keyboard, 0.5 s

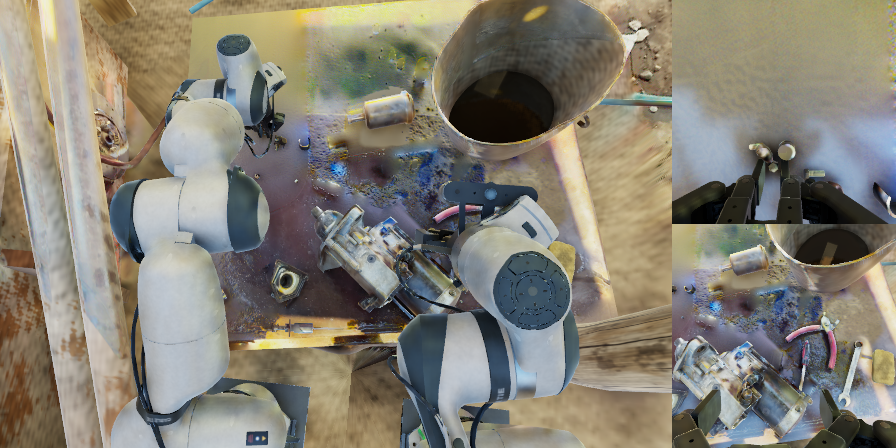R 180 750 231, 4 90 44, 100 0 -9, 89. L -228 1126 644, 0 100 0, 99 0 -11, 18. Camera 1139, -3 95 32, 100 3 0

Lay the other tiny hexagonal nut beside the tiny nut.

L> r14 x18
